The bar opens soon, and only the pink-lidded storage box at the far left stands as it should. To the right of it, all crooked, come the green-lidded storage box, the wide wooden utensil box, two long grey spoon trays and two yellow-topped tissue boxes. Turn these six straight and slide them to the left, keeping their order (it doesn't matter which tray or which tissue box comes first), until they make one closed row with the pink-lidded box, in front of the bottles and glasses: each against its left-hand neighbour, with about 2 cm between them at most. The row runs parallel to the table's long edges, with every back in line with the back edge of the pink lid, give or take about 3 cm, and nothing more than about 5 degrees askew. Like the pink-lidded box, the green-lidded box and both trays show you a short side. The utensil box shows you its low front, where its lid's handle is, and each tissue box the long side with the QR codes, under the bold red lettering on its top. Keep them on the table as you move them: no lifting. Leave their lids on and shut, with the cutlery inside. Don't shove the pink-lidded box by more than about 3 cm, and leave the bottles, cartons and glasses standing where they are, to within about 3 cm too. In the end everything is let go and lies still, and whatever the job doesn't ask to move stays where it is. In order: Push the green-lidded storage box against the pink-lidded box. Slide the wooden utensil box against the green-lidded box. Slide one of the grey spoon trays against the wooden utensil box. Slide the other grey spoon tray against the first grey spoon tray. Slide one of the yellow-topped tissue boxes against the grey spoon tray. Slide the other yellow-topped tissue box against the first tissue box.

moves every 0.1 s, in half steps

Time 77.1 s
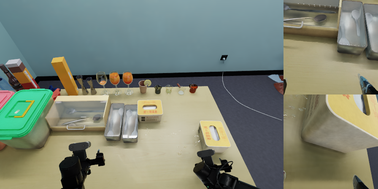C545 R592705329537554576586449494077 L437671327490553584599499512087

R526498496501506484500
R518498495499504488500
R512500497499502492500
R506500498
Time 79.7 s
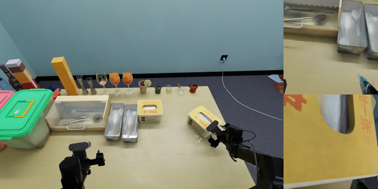C545 R613706375499560580569443544077 L437671327490553584599499512087

R461488578506446502500
R458490569504450504500
R463490544504464504500
R464490534504468504500
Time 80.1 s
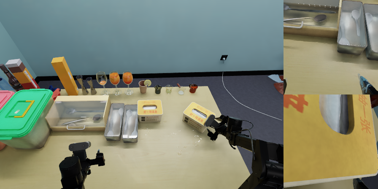C545 R610706386482560578558443558077 L437671327490553584599499512087

R464492534504468504500
R462490536504468506500
R464490528504472506500
R467490520504476506500
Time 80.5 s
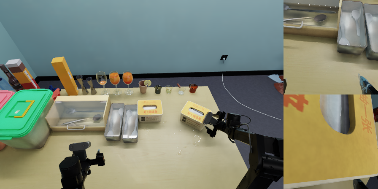C545 R607706392473561575551443565077 L437671327490553584599499512087

R469490516504480506500
R469488514504480506500
R469488514504480506500
R469488512504482506500
